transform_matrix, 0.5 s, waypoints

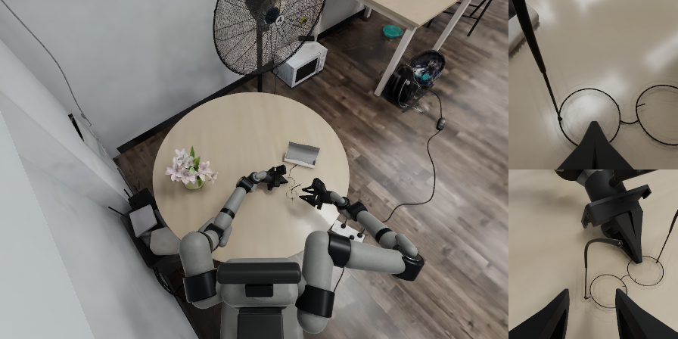R 408 -198 93, 35 83 -43, 91 -41 -5, 36. L 507 -132 15, 3 -85 -53, -100 -4 0, 0. Camera -82 -3 1201, 49 2 -87, 0 -100 -2
right matrix: 0.220 0.912 0.345 0.408 0.376 -0.406 0.833 -0.198 0.900 -0.053 -0.432 0.093; gripper: 0.036
left matrix: 0.025 -0.999 0.034 0.507 -0.526 -0.042 -0.849 -0.132 0.850 0.003 -0.527 0.015; gripper: 0.000

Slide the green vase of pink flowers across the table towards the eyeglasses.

right matrix: 0.221 0.911 0.347 0.408 0.375 -0.408 0.832 -0.198 0.900 -0.054 -0.432 0.093; gripper: 0.037
left matrix: 0.031 -0.997 0.074 0.504 -0.512 -0.079 -0.856 -0.090 0.859 -0.011 -0.512 0.070; gripper: 0.041
